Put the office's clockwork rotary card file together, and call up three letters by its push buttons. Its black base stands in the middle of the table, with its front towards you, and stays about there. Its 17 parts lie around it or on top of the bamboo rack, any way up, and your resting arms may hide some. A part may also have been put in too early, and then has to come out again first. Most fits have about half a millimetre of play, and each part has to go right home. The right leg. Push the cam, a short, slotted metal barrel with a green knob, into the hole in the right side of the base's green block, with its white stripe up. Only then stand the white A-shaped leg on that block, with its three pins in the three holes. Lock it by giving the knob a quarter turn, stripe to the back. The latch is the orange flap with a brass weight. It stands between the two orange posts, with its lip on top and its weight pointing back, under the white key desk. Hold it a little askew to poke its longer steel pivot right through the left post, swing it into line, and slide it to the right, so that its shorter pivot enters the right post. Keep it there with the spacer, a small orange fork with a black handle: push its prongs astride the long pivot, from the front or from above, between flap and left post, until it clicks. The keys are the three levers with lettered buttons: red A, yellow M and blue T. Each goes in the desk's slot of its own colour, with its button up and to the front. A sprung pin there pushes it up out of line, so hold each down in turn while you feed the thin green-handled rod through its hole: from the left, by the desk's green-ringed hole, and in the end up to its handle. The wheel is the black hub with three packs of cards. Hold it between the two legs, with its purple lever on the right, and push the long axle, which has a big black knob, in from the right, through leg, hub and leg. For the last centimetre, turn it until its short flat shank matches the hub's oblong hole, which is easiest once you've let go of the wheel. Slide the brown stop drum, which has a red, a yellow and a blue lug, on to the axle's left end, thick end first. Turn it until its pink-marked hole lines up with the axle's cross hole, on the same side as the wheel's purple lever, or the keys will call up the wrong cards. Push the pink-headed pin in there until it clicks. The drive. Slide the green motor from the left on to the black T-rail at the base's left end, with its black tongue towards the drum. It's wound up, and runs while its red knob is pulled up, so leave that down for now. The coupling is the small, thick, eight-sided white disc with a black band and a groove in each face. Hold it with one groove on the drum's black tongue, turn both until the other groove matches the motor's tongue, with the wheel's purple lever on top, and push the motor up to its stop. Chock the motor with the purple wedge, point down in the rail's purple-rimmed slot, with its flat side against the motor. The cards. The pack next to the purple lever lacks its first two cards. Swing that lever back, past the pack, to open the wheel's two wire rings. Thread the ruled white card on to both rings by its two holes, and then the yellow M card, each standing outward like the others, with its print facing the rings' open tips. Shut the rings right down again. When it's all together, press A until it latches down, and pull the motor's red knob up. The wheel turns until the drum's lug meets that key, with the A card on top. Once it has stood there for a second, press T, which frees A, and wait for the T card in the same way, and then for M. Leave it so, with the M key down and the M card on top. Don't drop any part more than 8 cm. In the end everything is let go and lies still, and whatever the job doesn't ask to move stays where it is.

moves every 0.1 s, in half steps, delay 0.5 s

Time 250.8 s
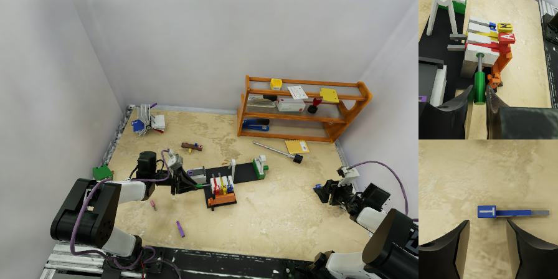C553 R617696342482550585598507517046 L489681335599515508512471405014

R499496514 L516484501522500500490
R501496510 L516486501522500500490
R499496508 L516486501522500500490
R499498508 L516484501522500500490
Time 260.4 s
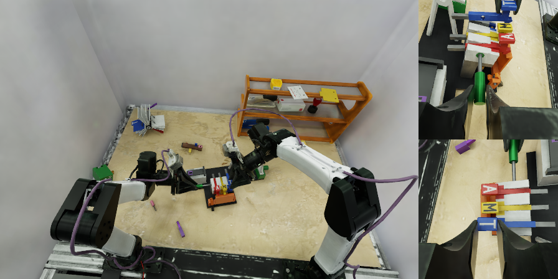C553 R517670332421555472485527595023 L489681335599515508512471405014

R500502502502502500490 L516484501522500500490
R502506502 L516484501522500500490
R502506502504502502490 L516486501522500500490
R500502506 L516484501522500500490
R500502506506502502490 L516486501522500500490
R498498506506502502490 L516486501522500500490
R496496506506502502490 L516486501522500500490
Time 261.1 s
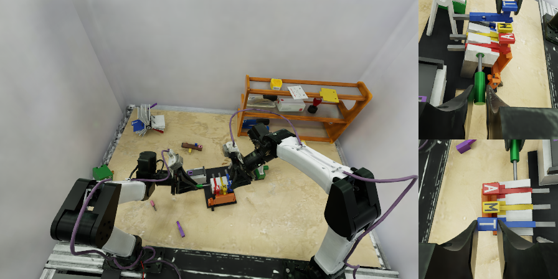C553 R518671331421555471485528595024 L489681335599515508512471405014

R496496506 L516484501522500500490
R496494506 L516486501522500500490
R496494506 L516486501522500500490
R496494506 L516486501522500500490
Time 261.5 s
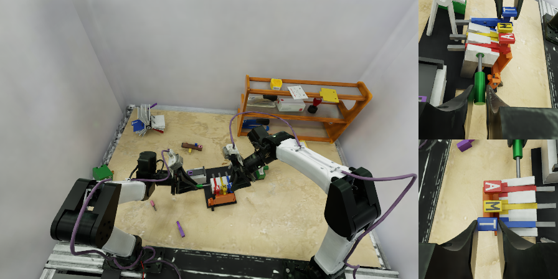C553 R518673330421554471485529595024 L489681335599515508512471405014

R496494506 L516486501522500500490
R498494506 L516486501522500500490
R498494506 L516484501522500500490
R498494506 L516486501522500500490
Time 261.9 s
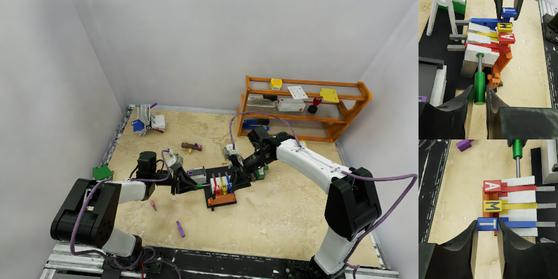C553 R518673330421554471485528595024 L489681335599515508512471405014

R498494506 L516484501522500500490
R498494506 L516484501522500500490
R498494506 L516486501522500500490
R498494506 L516486501522500500490
R498496506 L516486501522500500490
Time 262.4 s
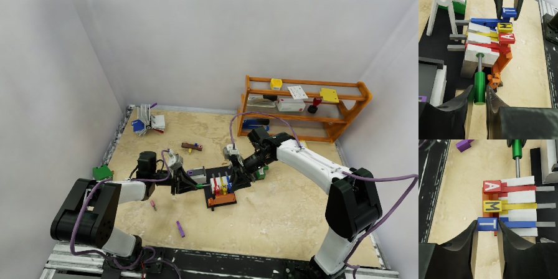C553 R518673330421554472485528595024 L489681335599515508512471405014

R498494506505500508490 L516484501522500500490
R501494508505500516490 L516486501522500500490
R503500508505500518490 L516486501522500500490
R503504510506500520490 L516484501522500500490
R499508510508498519490 L516484501522500500490
R499512512511498517490 L516486501522500500490
R497516510513498513490 L516486501522500500490
R497520508515496511490 L516486501522500500490
R496524506513496509490 L516486501522500500490
R498526504511496507490 L516486501522500500490
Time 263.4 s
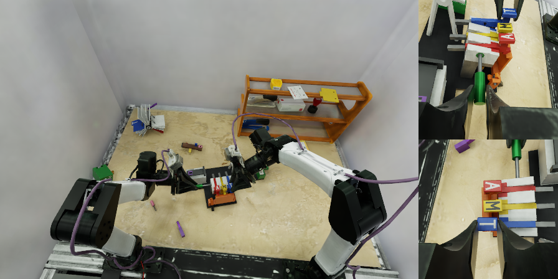C553 R518673330419552474485525596023 L489681335599515508512471405014

R500526502508496505490 L516486501522500500490
R500526504506498504490 L516486501522500500490
R500524506 L516486501522500500490
R500524506 L516486501522500500490
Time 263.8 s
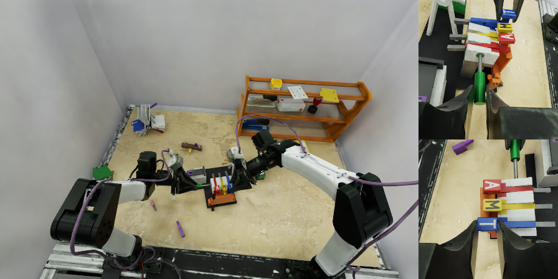C553 R518674330417550476484520597023 L489681335599515508512471405014

R498522506 L516486501522500500490
R500522506 L516486501522500500490
R498522506 L516486501522500500490
R498522506 L516486501522500500490
